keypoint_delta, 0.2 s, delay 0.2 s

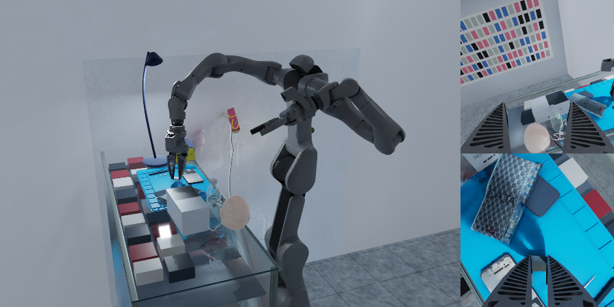R -250 760 1771, -4 98 -17, -97 1 25, 28. L 103 456 1483, -88 37 -30, -22 26 94, 119. Camera 793, 0 34 94, 100 0 0

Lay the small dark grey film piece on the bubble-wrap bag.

R510481468495499499503499496
